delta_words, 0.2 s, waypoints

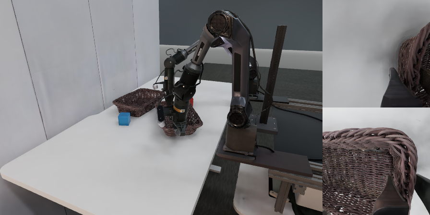R 35 456 1079, -2 94 -35, -9 35 93, 37. L 61 452 804, -6 92 38, -10 -39 92, 37. Camera 505, -1 40 92, 100 1 0

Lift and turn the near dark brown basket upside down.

R right 0 tipaway 0 close 37 L right 0 tipaway 0 close 37
